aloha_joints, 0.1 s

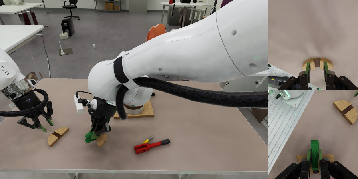R joints 80 12 -24 -122 48 138 -94, 276 142 72, -24 44 -87, 88 48 -1, 14. L joints -2 -19 6 -156 -22 123 -42, 331 357 42, -18 -36 -92, 89 -46 0, 33. Camera -78 -1 563, 79 -2 -61, -1 -100 3
[-0.035, -0.339, 0.106, -2.723, -0.383, 2.150, -0.731, 0.41, 1.395, 0.207, -0.414, -2.129, 0.837, 2.404, -1.648, 0.18]

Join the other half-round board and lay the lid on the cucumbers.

[-0.035, -0.339, 0.106, -2.723, -0.383, 2.150, -0.731, 0.41, 1.398, 0.207, -0.413, -2.129, 0.837, 2.411, -1.643, 0.00]
